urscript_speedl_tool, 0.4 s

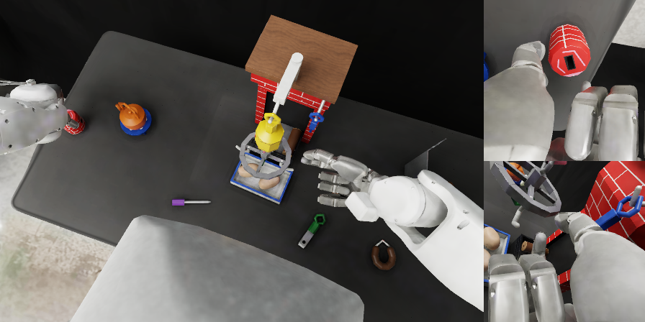R 131 654 226, -92 3 38, -2 -100 2, 23, tips -45 -82 195, -43 -110 194, -22 -77 96, -3 -81 91, 17 -87 82. L -463 804 393, -13 99 -10, -61 0 79, 70, tips -51 64 198, -51 146 197, -17 82 97, 2 84 90, 22 86 82. Camera 875, 0 95 32, 100 0 0

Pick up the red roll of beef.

speedl(in_tool([0.000, 0.000, 0.000, 0.00, 0.00, 0.00]), a=5) # right
rq_move(186) # right
set_thumb([0.000, 0.000, 0.000]) # right
set_index([0.000, 0.000, 0.000]) # right
set_middle([0.000, 0.000, 0.000]) # right
set_ring([0.000, 0.000, 0.000]) # right
set_little([0.000, 0.000, 0.000]) # right
speedl(in_tool([0.002, 0.000, 0.054, 0.00, 0.03, 0.01]), a=5) # left
rq_move(119) # left
set_thumb([0.009, 0.020, -0.002]) # left
set_index([0.008, -0.019, 0.000]) # left
set_middle([0.000, 0.000, 0.000]) # left
set_ring([0.000, 0.000, 0.000]) # left
set_little([0.000, 0.000, 0.000]) # left
